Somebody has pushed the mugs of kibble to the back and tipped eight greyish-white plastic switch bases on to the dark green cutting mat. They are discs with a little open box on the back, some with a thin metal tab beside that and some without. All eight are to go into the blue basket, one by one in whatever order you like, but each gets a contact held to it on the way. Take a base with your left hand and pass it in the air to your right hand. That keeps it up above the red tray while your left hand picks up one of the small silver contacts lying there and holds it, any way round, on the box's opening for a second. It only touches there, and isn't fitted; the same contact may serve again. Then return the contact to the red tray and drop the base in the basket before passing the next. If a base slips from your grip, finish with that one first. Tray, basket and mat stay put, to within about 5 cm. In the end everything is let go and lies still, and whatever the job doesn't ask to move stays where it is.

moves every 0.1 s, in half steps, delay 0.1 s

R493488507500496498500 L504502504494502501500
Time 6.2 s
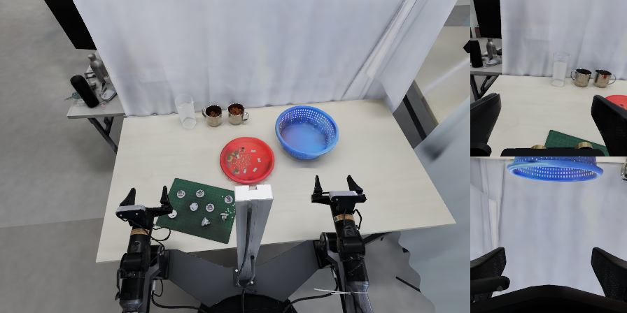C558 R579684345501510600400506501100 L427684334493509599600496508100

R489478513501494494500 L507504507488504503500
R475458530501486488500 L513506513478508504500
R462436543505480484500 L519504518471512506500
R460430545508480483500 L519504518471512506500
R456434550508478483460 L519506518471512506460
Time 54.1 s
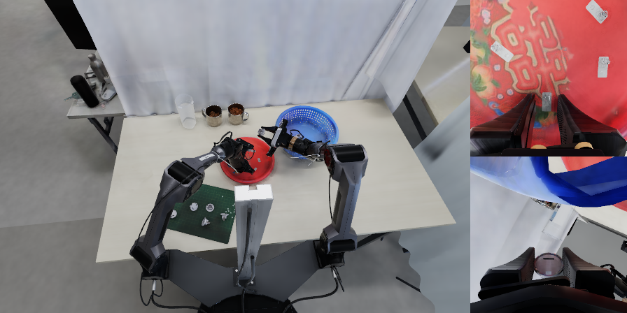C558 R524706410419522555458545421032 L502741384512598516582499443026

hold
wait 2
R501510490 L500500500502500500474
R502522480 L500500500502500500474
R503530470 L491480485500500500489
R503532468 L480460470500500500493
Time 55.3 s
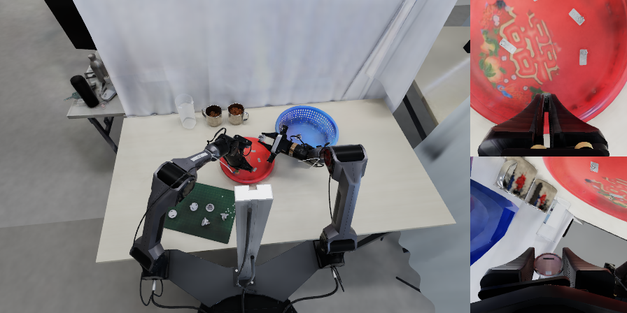C558 R524710406419522555459546421032 L502729382519597517581494442007

R500508498 L529426543499502466493
R500506498 L534424545499502464493
L536426545499504464493
L535434541497504468493
L533438539497504470493
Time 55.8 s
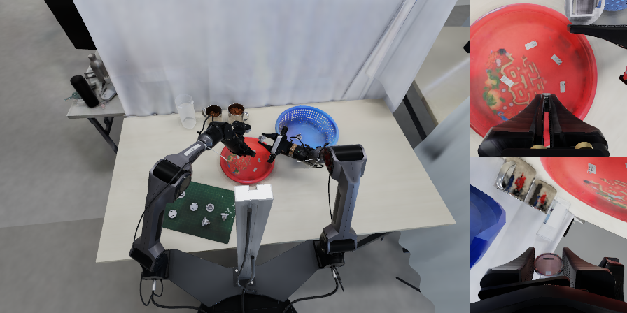C558 R524711405419522555458545421032 L509715392542589517577475441007

L529444535496504472493
L524450528498504474493
L520458524498504478493
L516464519498504482493
L509474511497504488493
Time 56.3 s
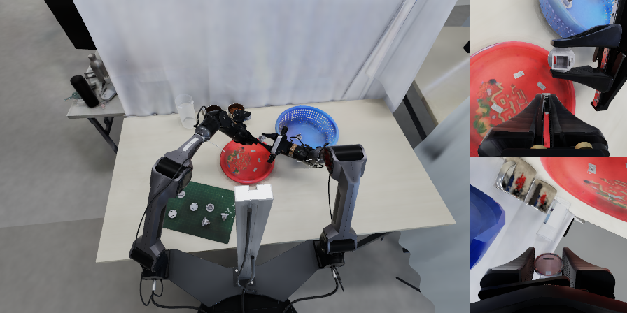C558 R524711405419522555458545421032 L514707398555582516572463441007

L507476507499504490493
L505478506499504490493
L507476509499502490493
L505476510499502490493
L505476510499502490493
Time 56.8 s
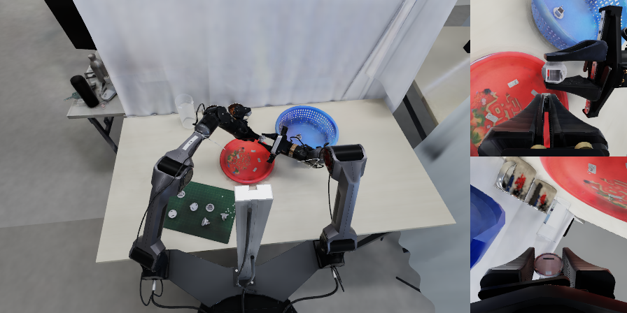C558 R524711405419522555458545421032 L516705400559579515569460440007

L505476510499502490493
L503480506499502492493
L502484502499502494493
L498488500
L498488500
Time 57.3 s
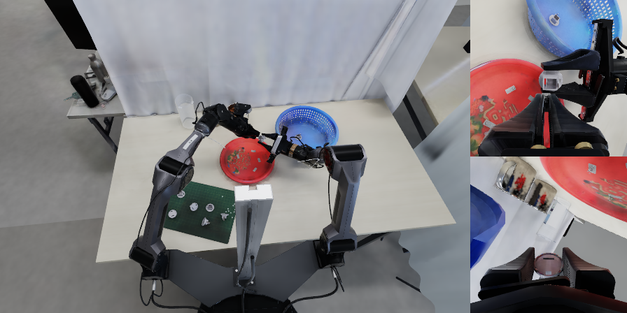C558 R524711405419522555458545421032 L517703402562577515568457440007

L498490500
L498490500
L498490500
L498492500
L500496500
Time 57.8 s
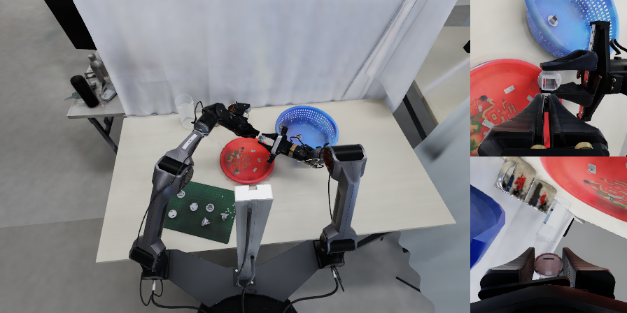C558 R524711405419522555458545421032 L517702402563576514567456440007

hold
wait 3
L512508505
L519516512502500498493
L523520514
L519518510
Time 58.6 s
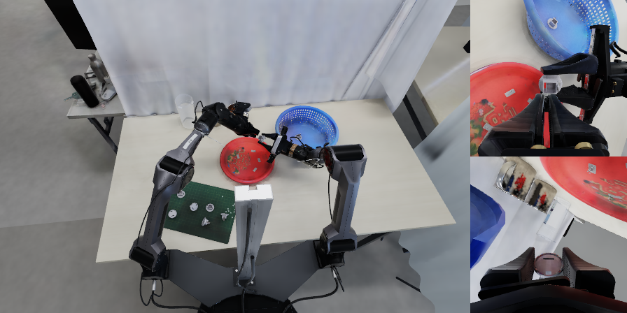C558 R524711405419522555458545421032 L518703403564576515567456440007

L522514506
L520512504
L520512506
L520514506
L518512506
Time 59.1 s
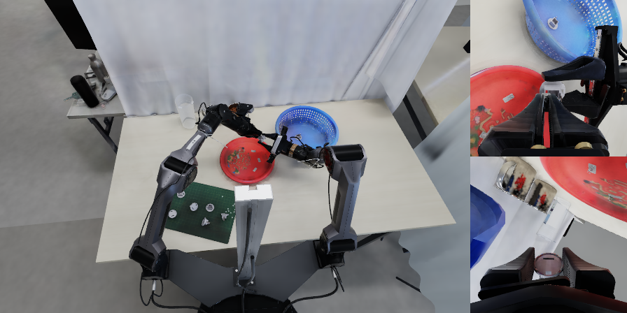C558 R524711405419522555458545421032 L521706405564575515566456439007

L516514503
L514510503
L512508503
L510504505
L508504505
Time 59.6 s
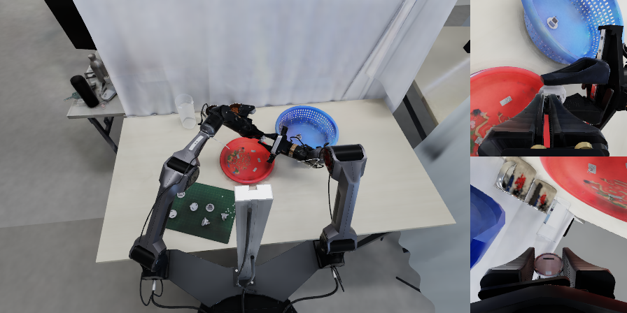C558 R524711405419522555458545421032 L522707405564575514566455439007

L506502503
L506504503
L506504503
L506502503
L504504502
L502504500
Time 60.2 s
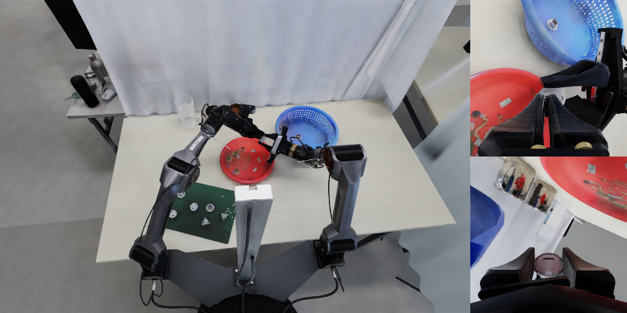C558 R524711405419522555458545421032 L523707405564575515566455440007

hold
hold
L500504498
L500504498
L500504498
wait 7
L490492495
L479480492
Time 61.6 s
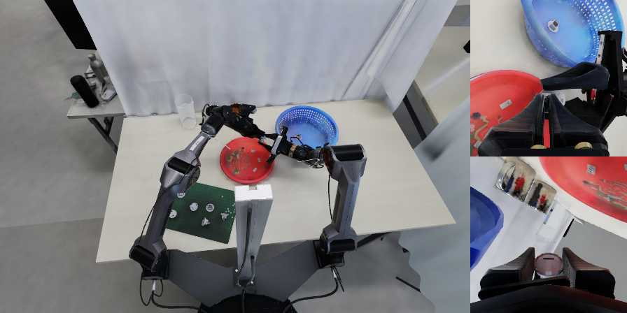C558 R524712405420522555458545421032 L523707405564575516567456440007

R514492505499504494490 L469492485499500508493
R527486510499508490490 L461502481501500514493
R550478520496518482490 L456522474504498524493
R570476528492524475490 L454538470505496531493
R564482524490522477490 L464532477508496527493
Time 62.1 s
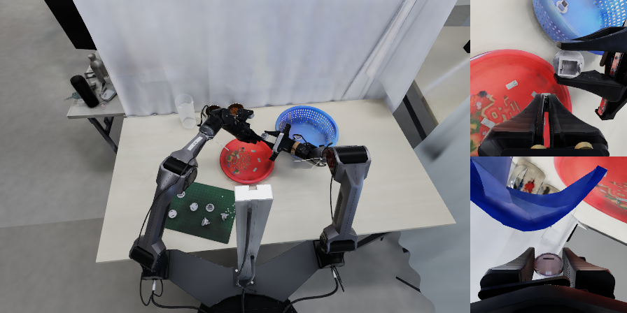C558 R530707408425527561456549424032 L516713399554583513572463441007

R570488524490526477490 L466534475508496529493
R574488526490528475490 L464538475507496531493
R566488526492526479490 L468530479506496525493
R568490528492526479490 L468534479506496527493
R572490528492528479490 L464540477506496529493
